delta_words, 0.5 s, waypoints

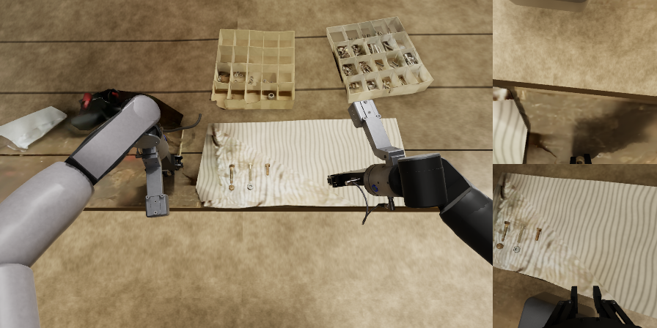R 181 747 347, -28 87 40, 95 20 24, 20. L -210 853 417, -1 99 11, -99 0 -13, 10. Camera 858, -2 89 46, 100 2 0

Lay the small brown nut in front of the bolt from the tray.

R right 0 L right 36 up 32 near 2 tipaway 1 cw 1 close 7
